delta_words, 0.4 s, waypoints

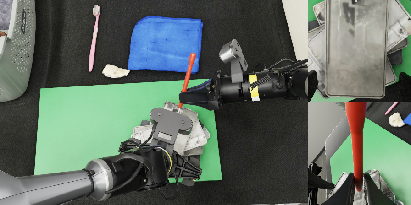R 44 750 335, -95 32 3, 25 70 67, 11. L -4 788 208, 12 94 32, 94 0 -35, 98. Camera 854, -3 92 39, 100 3 0

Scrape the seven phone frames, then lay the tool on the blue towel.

R right 2 up 1 near 4 cw 1 close 11 L left 4 down 14 near 3 tipleft 1 close 1
